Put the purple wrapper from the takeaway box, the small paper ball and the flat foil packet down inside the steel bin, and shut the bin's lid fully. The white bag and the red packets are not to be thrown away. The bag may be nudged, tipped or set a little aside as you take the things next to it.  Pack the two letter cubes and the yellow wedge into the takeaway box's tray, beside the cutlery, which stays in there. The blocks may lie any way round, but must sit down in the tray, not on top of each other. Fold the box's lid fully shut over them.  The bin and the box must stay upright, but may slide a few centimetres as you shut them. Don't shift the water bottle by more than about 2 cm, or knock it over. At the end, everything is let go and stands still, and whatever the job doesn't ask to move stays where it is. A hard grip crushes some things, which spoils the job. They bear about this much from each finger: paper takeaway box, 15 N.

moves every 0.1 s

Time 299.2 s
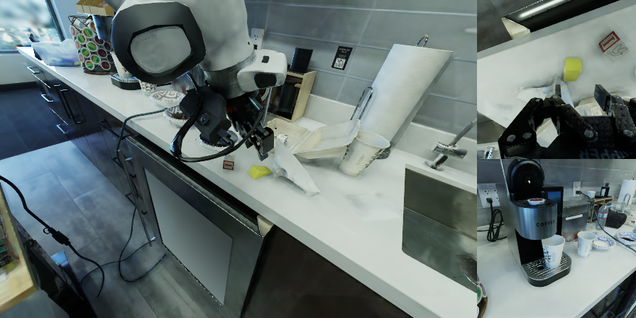C536 R519562349538590522448500586054e395454307

R509539507501498500500
R511542508
R513541507
R515533505
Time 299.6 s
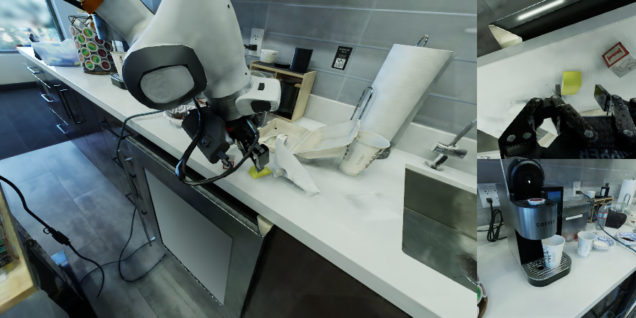C536 R519573350537590523448499585054e399459308

R515526504
R514517503
R513510502
R511506502
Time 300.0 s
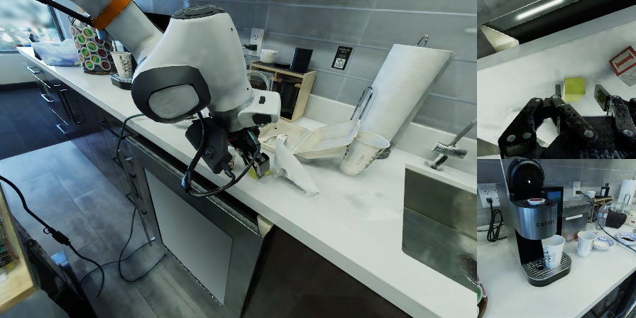C536 R521577351537590524448499585054e402462308

R510504501
R509504501499499499460
R508505501499499499460
R507505501500499500460
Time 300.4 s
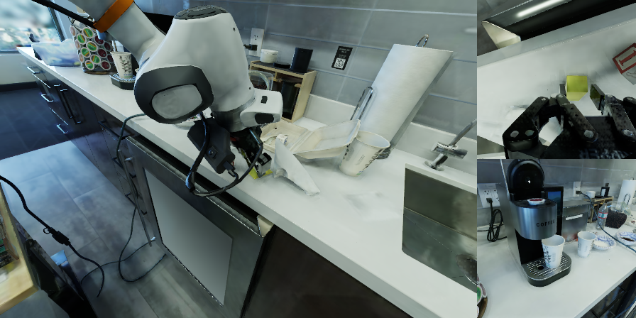C536 R522577351537590523447500585042e402462308

R505505501500499500460
R503503501500500500467
R500502501500500501471
R498502501500500501471
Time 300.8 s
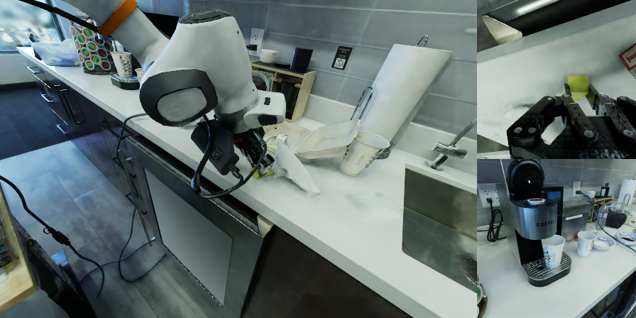C536 R524578351538589523447501585029e403464308

R497502501500500501471
R496502501
R496502501
R496502501
R496502501
R496502501
R496502501
R496502500
R496502500
R496502500
R496502500
R497502500
R497502500
R497502500
R497502500
R497502500
R497502500
R497502500
R494494502
R492486504
R490471509
R488456513
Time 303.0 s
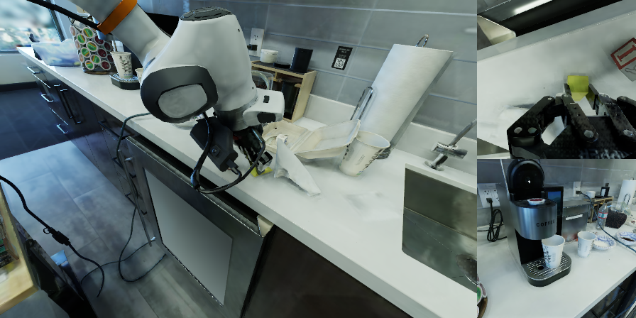C536 R522578353537590524446500584029e403464308

R498446529501498498490
R507441543502497497490
R522446557502496496490
R537453566502496495490
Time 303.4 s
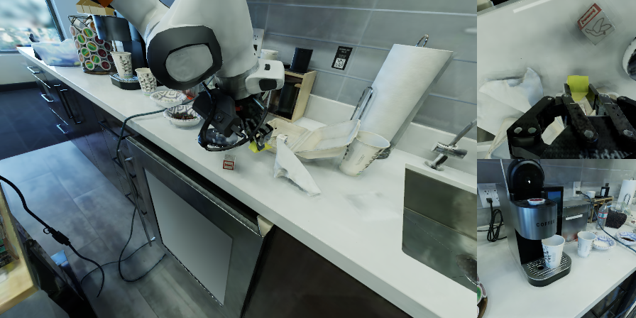C536 R522565368536590526443499582029e401460313

R551463570503496494490
R562472569504495494490
R568488561504496494490
R572500553504496494490
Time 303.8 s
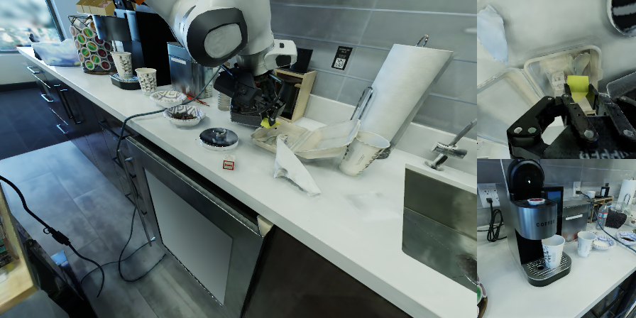C536 R531558387536588529439499579029e406466322

R565506539503497494490
R558506529503498495490
R550502519502498495490
R545497514501499495490
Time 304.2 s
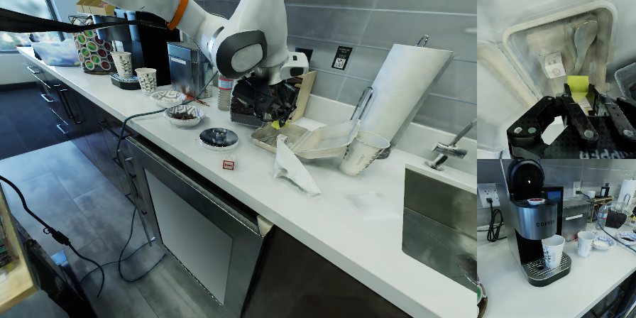C536 R543564400536588532437497578029e414484332

R540499511501499494490
R535503510500499494490
R528511506500499494490
R523517501500499495490
